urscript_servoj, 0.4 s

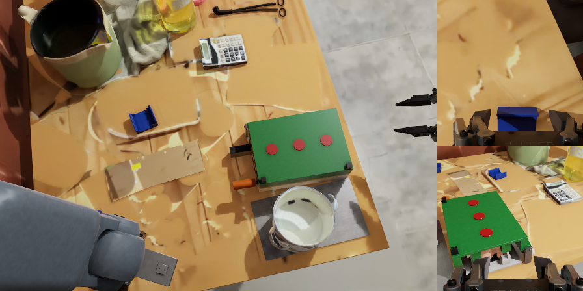R joints -117 -30 51 75 85 25 -67, 493 -288 133, 14 84 -53, 99 -17 0, 51. L joints 96 77 -41 -143 -75 26 6, 225 230 18, 4 17 -98, -97 25 0, 69. Camera 158 -8 868, 35 8 -93, 3 -100 -7
servoj([-2.0471, -0.5246, 0.8982, 1.3033, 1.4857, 0.4360, -1.1625]) # right
rq_move(128) # right
servoj([1.6763, 1.3439, -0.7121, -2.4871, -1.3109, 0.4558, 0.1005]) # left
rq_move(84) # left

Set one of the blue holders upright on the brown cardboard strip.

rq_move(127) # right
servoj([1.6780, 1.3491, -0.7114, -2.4839, -1.3028, 0.4572, 0.1019]) # left
rq_move(243) # left
